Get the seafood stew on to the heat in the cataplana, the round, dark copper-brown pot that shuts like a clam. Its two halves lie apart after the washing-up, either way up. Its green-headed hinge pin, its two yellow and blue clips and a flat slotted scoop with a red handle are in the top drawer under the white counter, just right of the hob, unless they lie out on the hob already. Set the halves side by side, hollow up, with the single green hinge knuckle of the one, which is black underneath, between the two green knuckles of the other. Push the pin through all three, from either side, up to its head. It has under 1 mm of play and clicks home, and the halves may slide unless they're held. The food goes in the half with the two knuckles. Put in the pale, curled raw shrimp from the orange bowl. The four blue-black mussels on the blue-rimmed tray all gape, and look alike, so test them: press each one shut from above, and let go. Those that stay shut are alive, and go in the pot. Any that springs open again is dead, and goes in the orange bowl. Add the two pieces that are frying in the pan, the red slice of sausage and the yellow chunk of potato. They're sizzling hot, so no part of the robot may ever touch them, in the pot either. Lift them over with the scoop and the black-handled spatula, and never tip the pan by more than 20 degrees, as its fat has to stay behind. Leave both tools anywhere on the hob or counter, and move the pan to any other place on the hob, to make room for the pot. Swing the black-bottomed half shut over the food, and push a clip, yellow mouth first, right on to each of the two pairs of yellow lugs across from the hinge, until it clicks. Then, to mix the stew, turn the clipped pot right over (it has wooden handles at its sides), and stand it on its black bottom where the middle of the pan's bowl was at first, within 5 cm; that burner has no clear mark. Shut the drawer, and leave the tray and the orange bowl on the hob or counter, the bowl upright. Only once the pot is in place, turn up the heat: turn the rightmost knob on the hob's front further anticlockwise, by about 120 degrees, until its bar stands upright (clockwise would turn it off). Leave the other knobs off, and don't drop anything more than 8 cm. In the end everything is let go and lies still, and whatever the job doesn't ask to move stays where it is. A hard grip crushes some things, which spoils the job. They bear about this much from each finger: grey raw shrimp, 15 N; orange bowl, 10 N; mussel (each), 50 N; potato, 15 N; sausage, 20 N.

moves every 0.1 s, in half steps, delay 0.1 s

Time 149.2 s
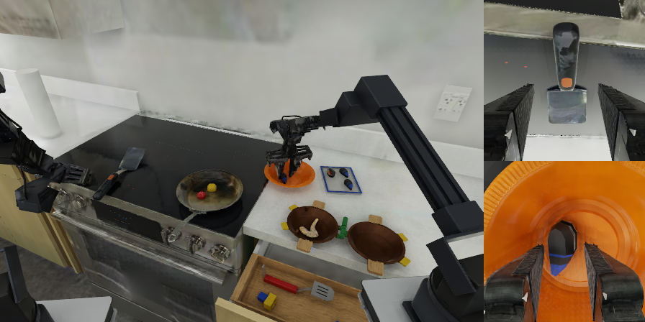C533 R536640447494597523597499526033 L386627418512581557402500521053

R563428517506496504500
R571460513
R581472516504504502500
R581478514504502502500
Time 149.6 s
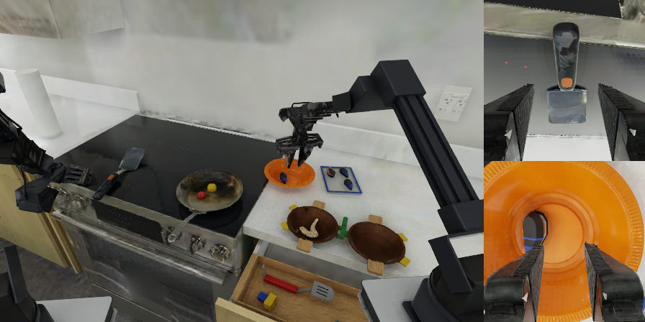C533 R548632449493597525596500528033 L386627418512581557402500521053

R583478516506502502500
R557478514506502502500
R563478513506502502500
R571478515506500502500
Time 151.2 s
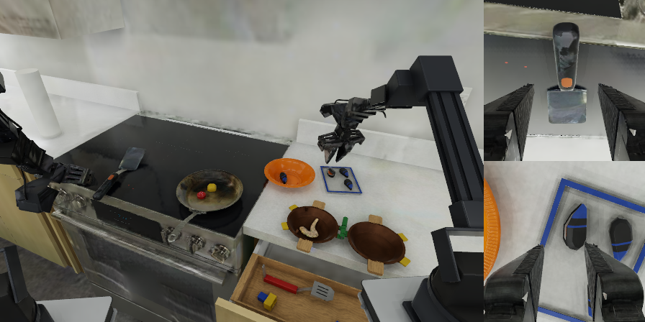C533 R577631453491595531596500528033 L386627418512581557402500521053

R521480510
R515482509
R510482507
R508482507
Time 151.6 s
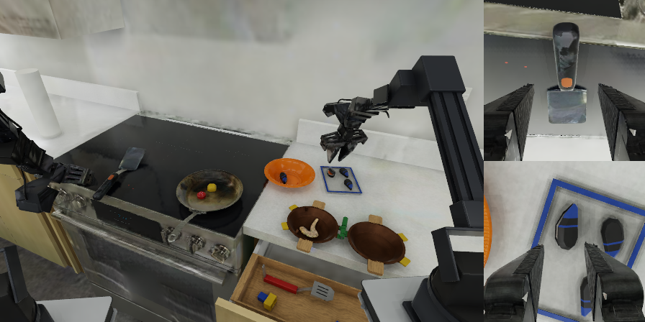C533 R578630454491594532596500528033 L386627418512581557402500521053

R510484505
R510482507
R510484507
R506490502
R502496500
R498496500
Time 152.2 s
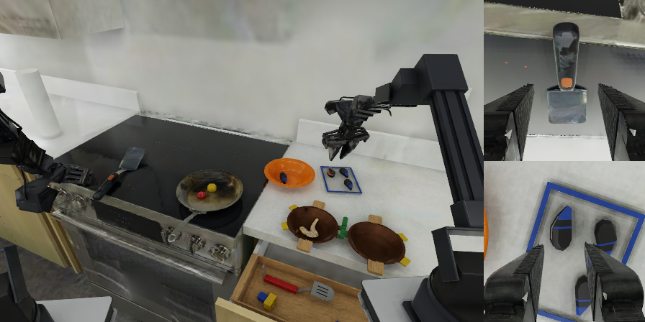C533 R579628455491594533596499527033 L386627418512581557402500521053

R498502498
hold
hold
R498504498
R500502498
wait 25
R494526496
R491548489
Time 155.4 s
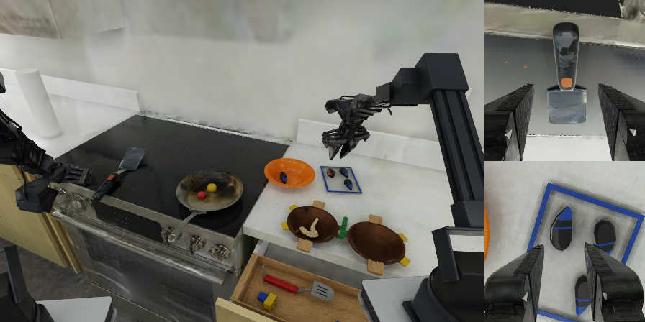C533 R579628455491594534596499527033 L386627418512581557402500521053

R485564485
R487556485
R488550493
R490546499
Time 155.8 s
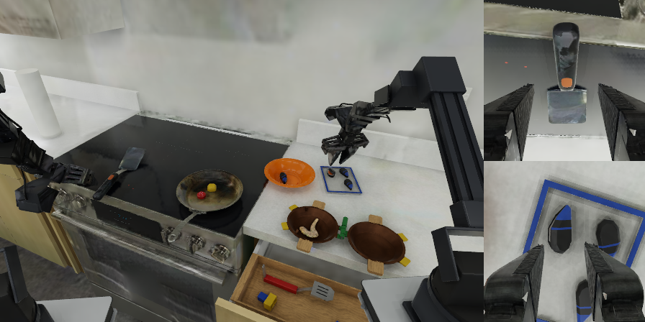C533 R579635454492594534597499526033 L386627418512581557402500521053

R490546503
R489538507
R489532507
R490530505
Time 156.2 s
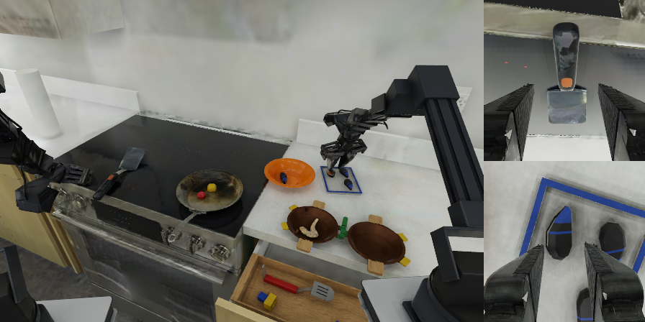C533 R579640455492594534597499526033 L386627418512581557402500521053

R490530505
R490528505500500502500
R490528503
R488522501
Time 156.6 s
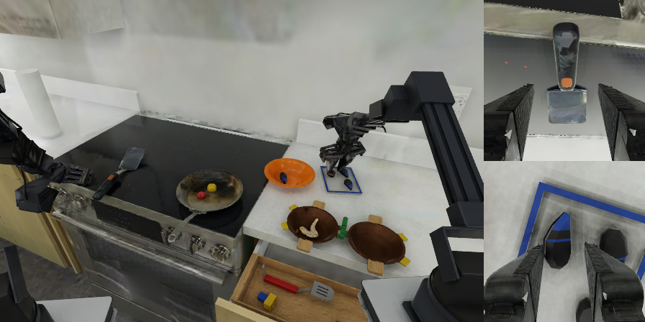C533 R579643455491594534597500526033 L386627418512581557402500521053

R492516501
R492514499
R490516497
R488516497
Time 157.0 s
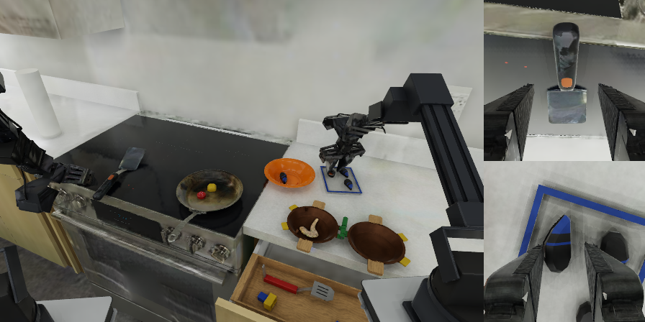C533 R579643456491594534597500526033 L386627418512581557402500521053

R490514497
R492514497
R492514495
R492512495
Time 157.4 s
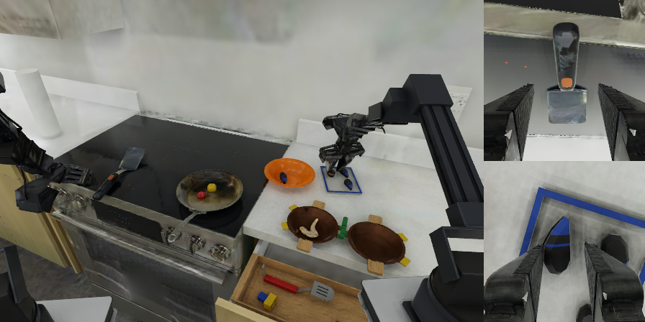C533 R579643456491593535597500526033 L386627418512581557402500521053

R492512493
R492510493
R494512494
R492512493
R494512494
R494512494
R493512491
R493512491
R492512493
R495486482
R498458474
R500436470
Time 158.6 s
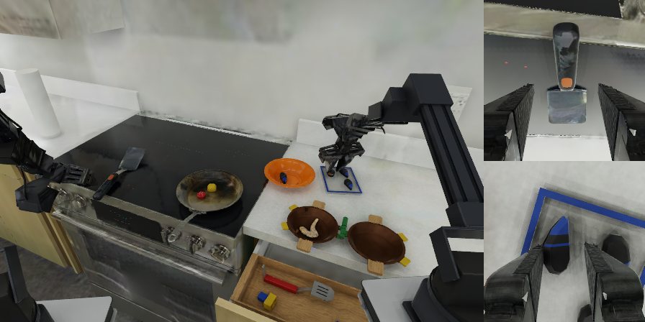C533 R578644453491594532597501526033 L386627418512581557402500521053

R501408482502502498500
R502420498
R504444504
R504464506
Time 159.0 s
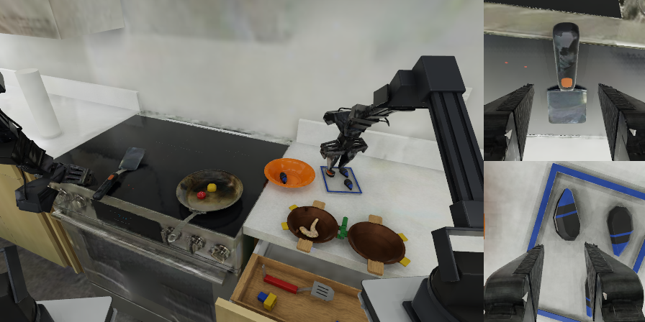C533 R578636450491595531597500526033 L386627418512581557402500521053

R503468508
R503468508
R505468510
R503476508
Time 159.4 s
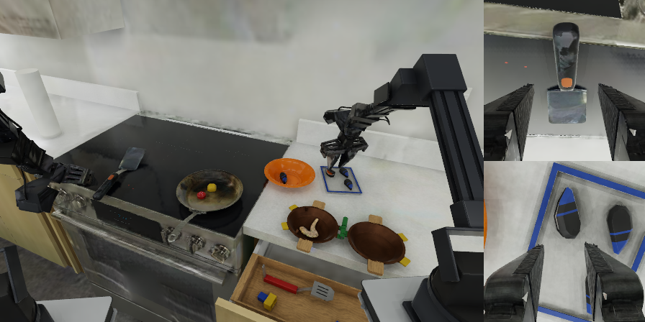C533 R578634451492594532597500526033 L386627418512581557402500521053

R504484504
R504492502
R504496500
hold
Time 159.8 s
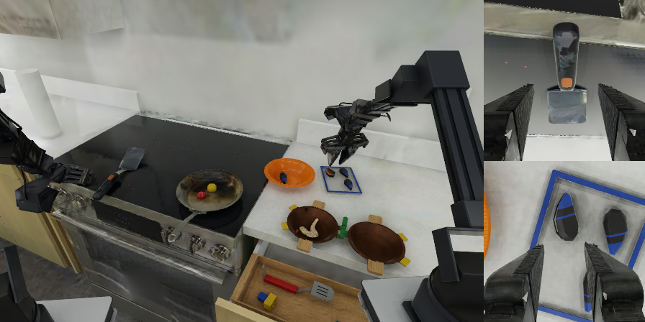C533 R578632451492594533597499526033 L386627418512581557402500521053

hold
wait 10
R510508505500488500500
R518514507500476500500
R503526508500464502500
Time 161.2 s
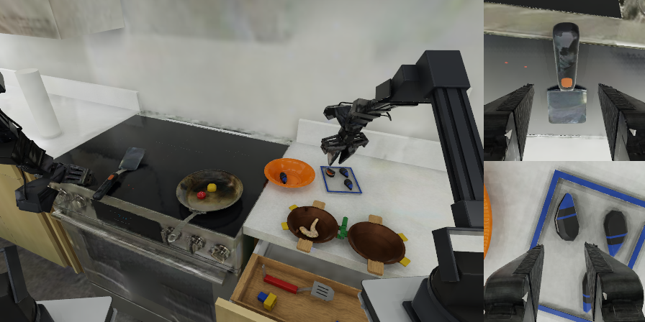C533 R578631452490594534594499533033 L386627418512581557402500521053

R486542505498460502500
R479552507496474502500
R487554507496490502500
R492552503
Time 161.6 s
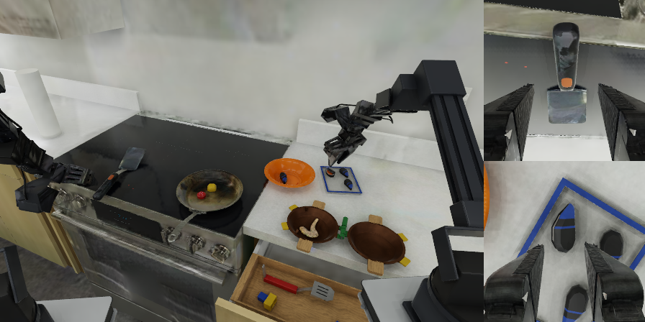C533 R578635454484594532588499547033 L386627418512581557402500521053

R492546503
R494540502
R494536502
R494536500
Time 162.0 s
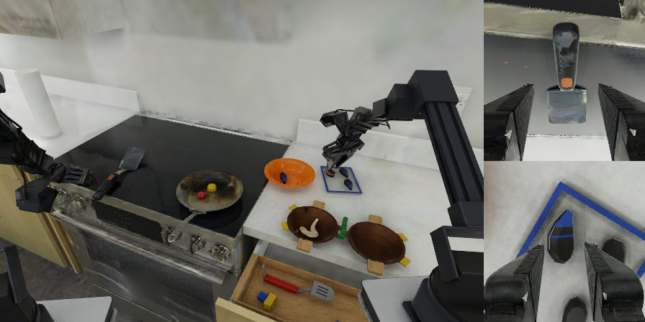C533 R578640456484593532588499547033 L386627418512581557402500521053

R492536499
R494538500
R494532498
R494524496
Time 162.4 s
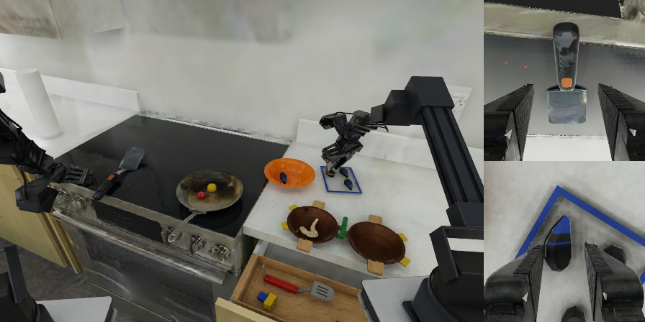C533 R578642456484594532588499547033 L386627418512581557402500521053

R492522493
R494522494
R492520493
R494520494
R494514496
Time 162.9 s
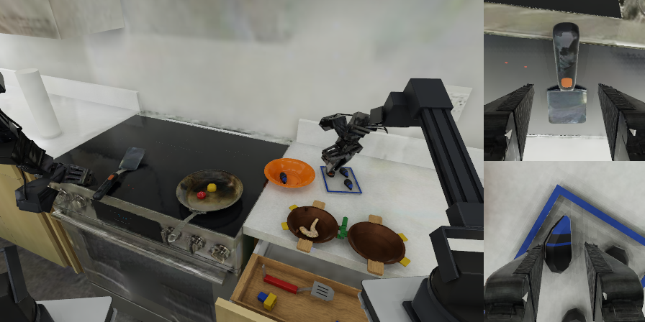C533 R578643456484594531588499548033 L386627418512581557402500521053

R494514494
R494514494
R494512494
R496512494
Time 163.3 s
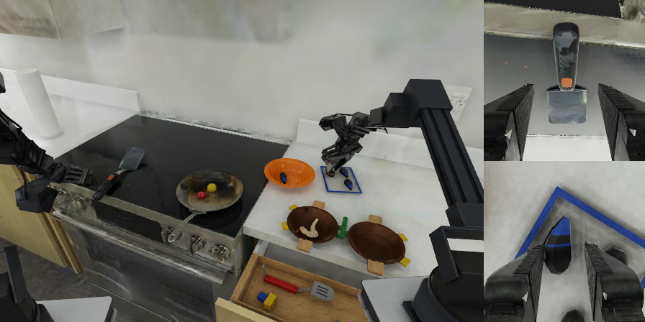C533 R578643457484594531588499548033 L386627418512581557402500521053

R494512494
R494512494
R494512494
R494512494
R494512494
R499486486
R504458478
R506434472
R512412479502498500500
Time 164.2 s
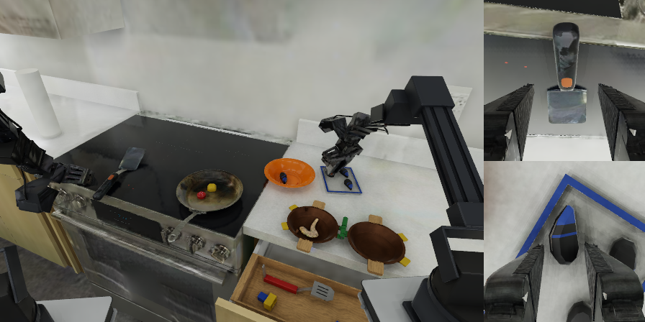C533 R577640452483595528587501549033 L386627418512581557402500521053

R510422495
R510448503
R514468505
R512472505
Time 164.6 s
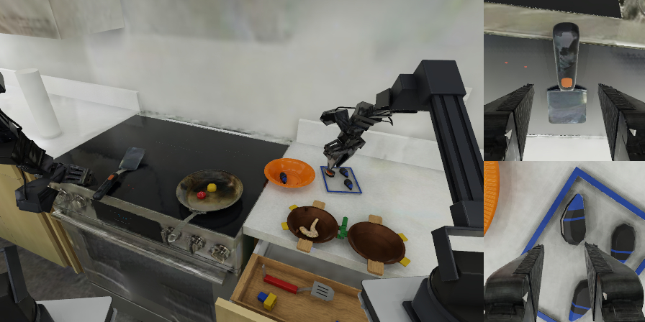C533 R577636451483594528586501550033 L386627418512581557402500521053

R514472505
R514470507
R512478507
R510486505
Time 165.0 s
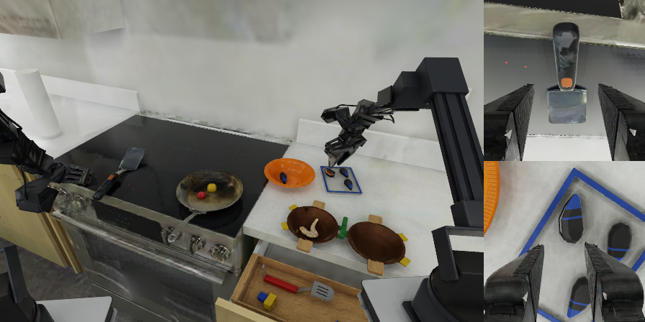C533 R578633451483594529587500550033 L386627418512581557402500521053

R504496500
hold
hold
hold
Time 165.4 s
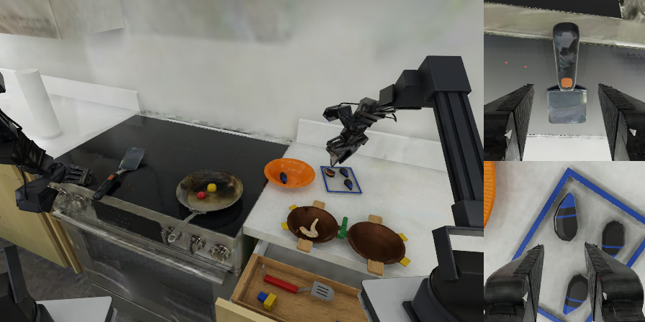C533 R579632451483594530587500549033 L386627418512581557402500521053

hold
R491518507500488500500
R481534513500480500500
R481548511498480500500
R483554507498488500500
R488552503
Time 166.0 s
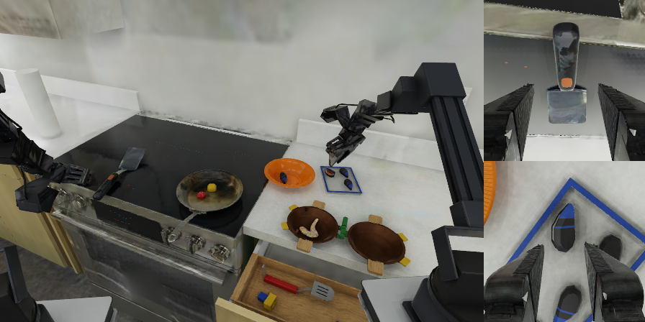C533 R578635454481594530582499558033 L386627418512581557402500521053

R490548503
R490542501
R490538503
R488538501496500502500
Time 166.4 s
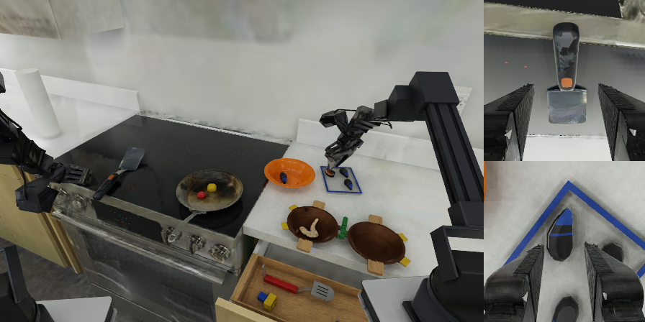C533 R578639456481593530582498558033 L386627418512581557402500521053

R490540499
R490538499
R488534497
R488528495
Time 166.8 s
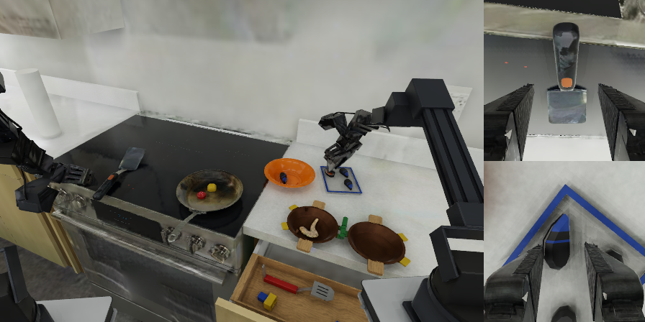C533 R578642456480593530581499558033 L386627418512581557402500521053

R488524493
R488524493
R490522493
R490522493
R490518495
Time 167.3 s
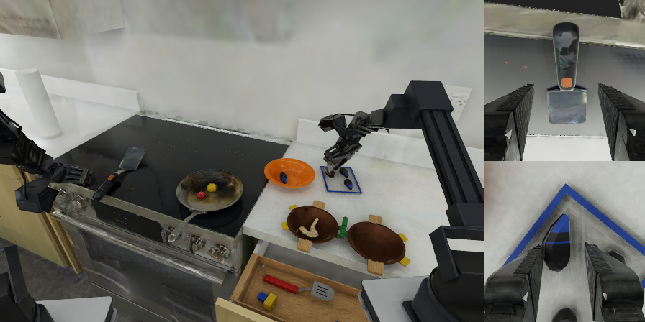C533 R578643456480594529582499558033 L386627418512581557402500521053

R492514495
R490512493
R492512493
R494512494
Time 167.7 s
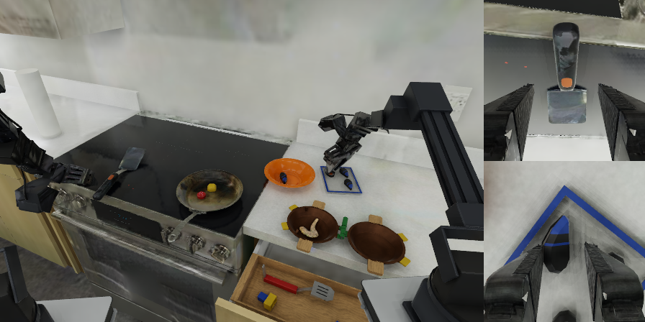C533 R578643457480594529582499557033 L386627418512581557402500521053

R494512494
R492512493
R492512493
R492512493
R494510494
R492512493
R492512493
R497486486
R506458478
R508436473
R513412481
R512422495506498498500
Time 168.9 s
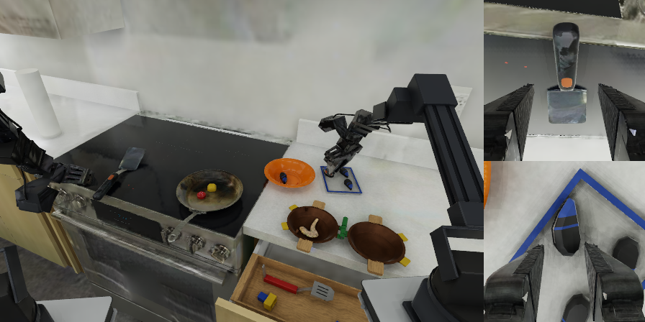C533 R577637451480594526581501558033 L386627418512581557402500521053

R514448501
R514470505
R514474507
R513472509
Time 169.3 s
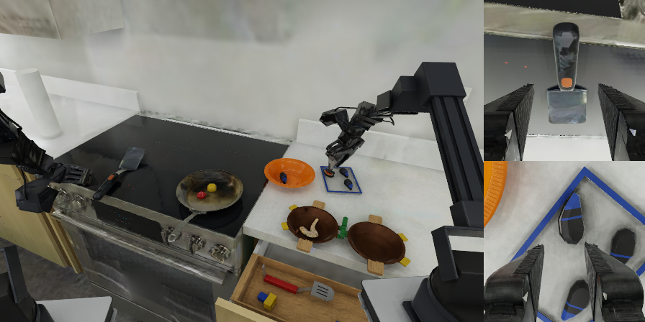C533 R577635450480594526581501559033 L386627418512581557402500521053

R513472509
R514478507
R508486503
R508492501
